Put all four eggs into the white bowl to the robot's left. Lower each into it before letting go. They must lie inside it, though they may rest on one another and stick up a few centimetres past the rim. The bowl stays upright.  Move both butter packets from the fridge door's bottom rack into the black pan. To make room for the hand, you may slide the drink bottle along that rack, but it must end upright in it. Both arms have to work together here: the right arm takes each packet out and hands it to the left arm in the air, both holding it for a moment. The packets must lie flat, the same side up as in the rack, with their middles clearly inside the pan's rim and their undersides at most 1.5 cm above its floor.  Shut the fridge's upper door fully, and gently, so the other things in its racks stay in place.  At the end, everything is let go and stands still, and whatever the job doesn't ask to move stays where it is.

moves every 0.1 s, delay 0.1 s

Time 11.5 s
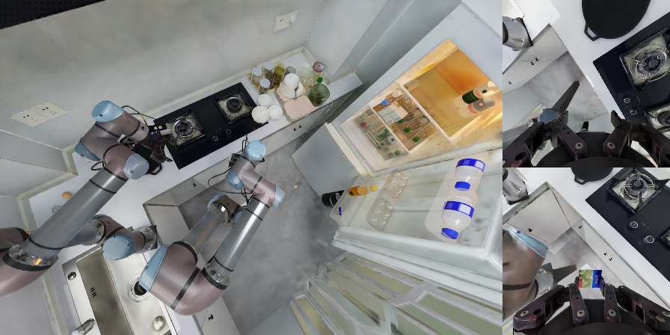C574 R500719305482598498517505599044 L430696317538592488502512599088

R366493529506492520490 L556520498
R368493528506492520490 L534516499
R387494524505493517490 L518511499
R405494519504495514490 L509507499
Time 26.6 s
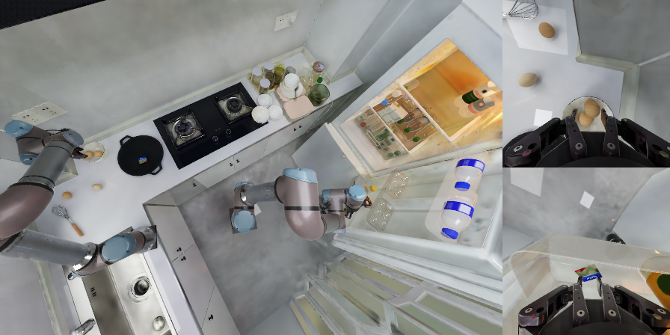C574 R682749246546584473543505590040 L266753330500600500440500580059

R495500508502465501521 L529494406500550500500
R497499505502476500520 L532505395501556500500
R498499504501486500505 L534514392501556500500
R499499502501493500500 L534520391501554500500
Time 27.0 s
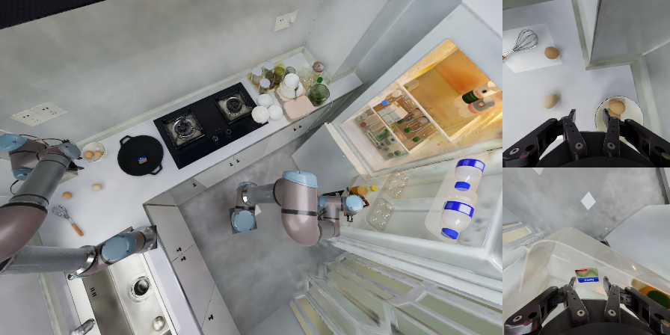C574 R681750248551585487518504598061 L272751311500600499472501596060

R499499501500497500500 L530526408500542500500
L524530425500530500500
L516524450500518500500
L510517469500509500500
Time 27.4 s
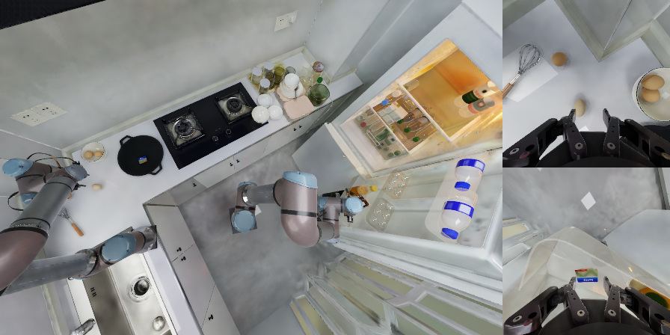C574 R681749248552585489514504599061 L279757288500600500509500600060

L505509483500504500500
L503504491
L501502496
L500500498
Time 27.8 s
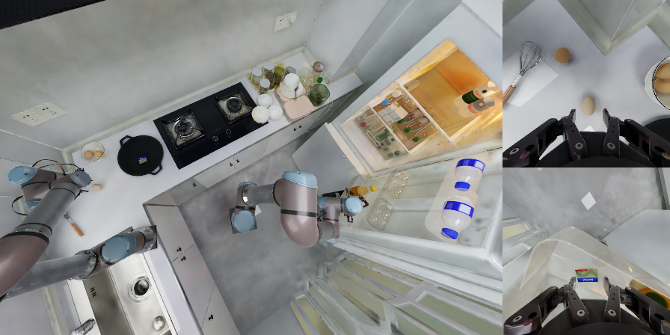C574 R681749248552585489514504599061 L281760282500600499515501599060

hold
hold
R504502498501496496500 L499511499
R507503495502493493500 L498523500
R508509494502493493500 L498535500
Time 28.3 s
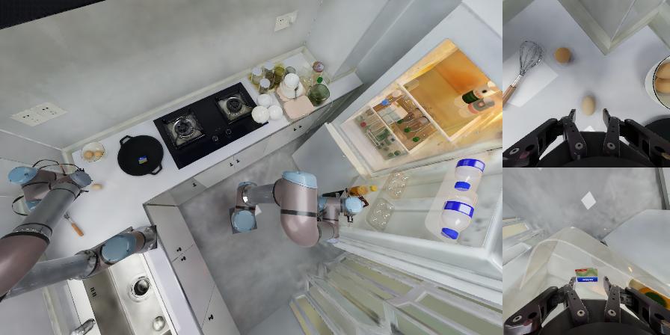C574 R682749248553584490513503599061 L281761282500600500515500599060

R507516492502495496500 L498543500
R505514494501497498500 L499543500
R503511495 L499542499
R502508497501499500460 L500531499500500500489
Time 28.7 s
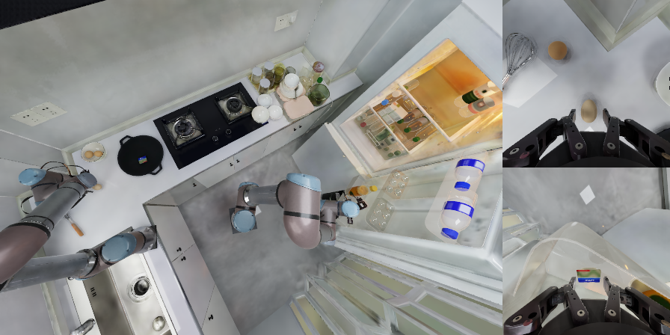C574 R683751247557582494509502600061 L280769283500600500515500599060

R501505498501500500460 L500521499500500500489
R501504499500500500460 L500512499500500500460
R500503499 L500506499500500500460
R496490502500500499460 L500503499500500500460
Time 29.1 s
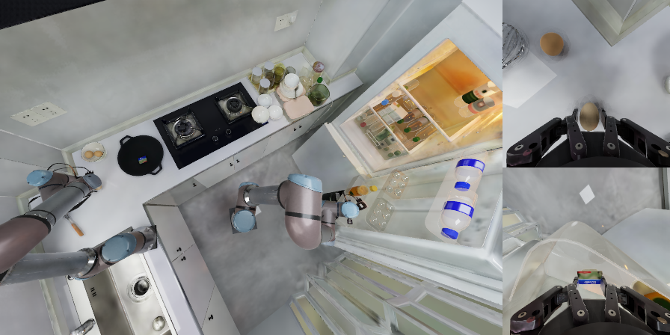C574 R683752246557582494508501600049 L280775283500600500515500599049

R493478505500500499460 L500501499500500500460
R488462509500500496460 L500485499500500500460
R484448513500500493490 L501469499500500500460
R478441518499500483490 L502450512500500500460
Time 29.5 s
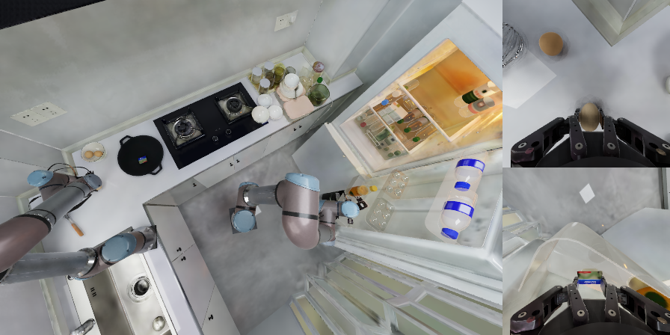C574 R682748247558581494508501600049 L280775282500600500515500599042

R473438523498499474490 L502435527
R464442531498504472490 L505439552
R455447537498510474490 L507446573
R443458542501523491490 L509456590
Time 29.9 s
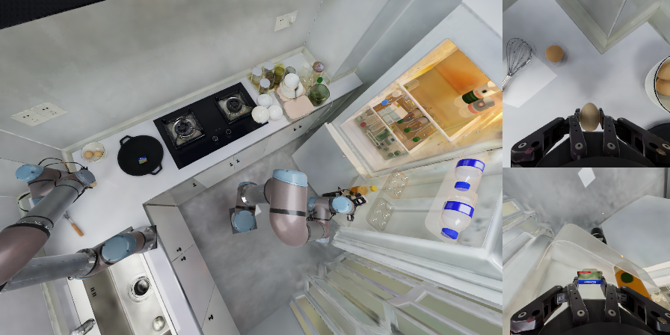C574 R676734253571570493509501600049 L281763288500600500515500599042

R433467545504535508490 L510464600
R436476540507537517490 L511474605
R441482535507536522490 L512480606
R458486524505527516490 L511487593
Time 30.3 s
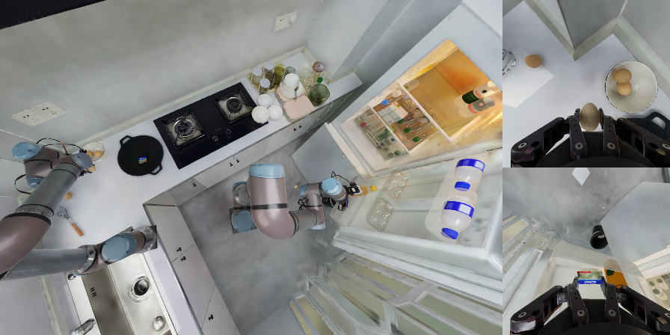C574 R662726263567571479532498595049 L282754311500600500515500599042

R472490515503517511490 L510492579
R485493508501510506490 L507496554
R493496504500505503490 L505497534
R497497502 L503498519
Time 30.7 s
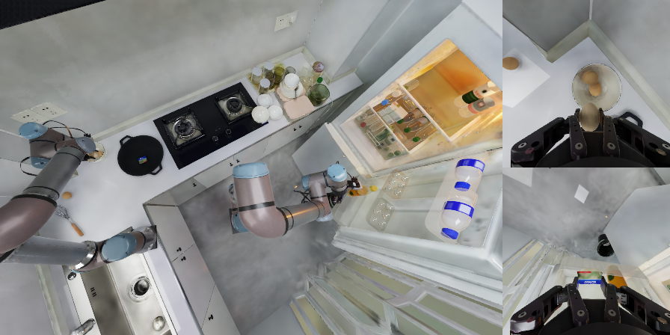C574 R654723267554579470548500588049 L284752330500600500515500599042

L502498509
L501498505
L501498502
L501498501
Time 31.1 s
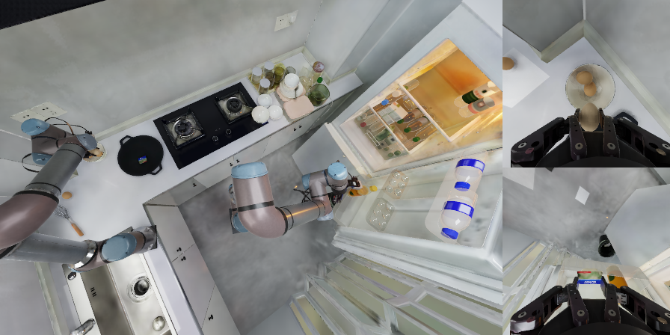C574 R653723268553579469549501587049 L285752334500600500515500599042

L501498501
L501497501
L501497500
L500497500
L500498500
L500498500
L500498500
L500498500
L501498501
L501498501
L501498501
L500498500
L500498500
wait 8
